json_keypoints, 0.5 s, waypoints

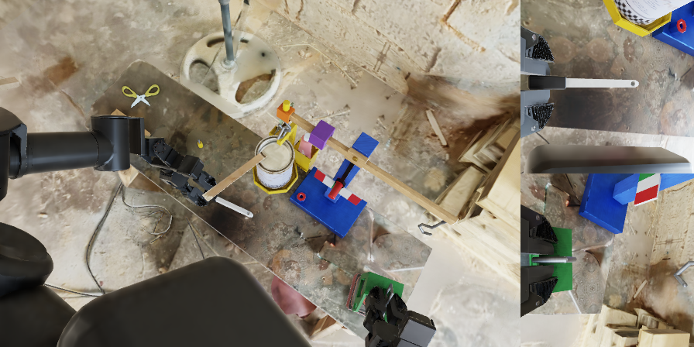R 336 -208 142, 71 19 -68, 25 -97 -2, 12. L 301 313 53, 10 -53 -84, -98 -18 -1, 16. Camera 148 18 995, 29 21 -93, 58 -81 0
{"right": {"points": [250.4, -231.1, 223.2, 331.5, -192.4, 142.1, 339.5, -223.5, 141.6]}, "left": {"points": [289.3, 376.1, 154.4, 283.7, 309.7, 53.0, 319.0, 316.1, 53.2]}}

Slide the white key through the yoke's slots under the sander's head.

{"right": {"points": [250.4, -231.1, 223.2, 333.0, -198.3, 142.0, 338.0, -217.7, 141.7]}, "left": {"points": [252.3, 182.7, 170.1, 256.8, 116.4, 69.7, 276.3, 120.8, 69.7]}}
